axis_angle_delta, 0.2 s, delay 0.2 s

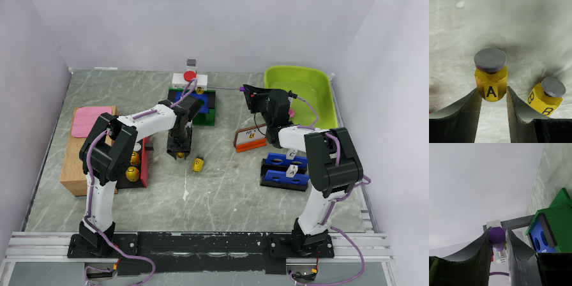R 500 -149 179, 96 20 -21, -22 1 -98, 16. L 312 87 25, 13 -3 -99, -7 -100 2, 30. Camera -178 0 946, 51 -3 -86, -1 -100 4

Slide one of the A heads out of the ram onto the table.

right position: 0.0 0.0 0.0; gripper: 0.9
left position: -0.9 0.8 1.6; rotation: 0.68 0.73 -0.05 2.1; gripper: 5.3
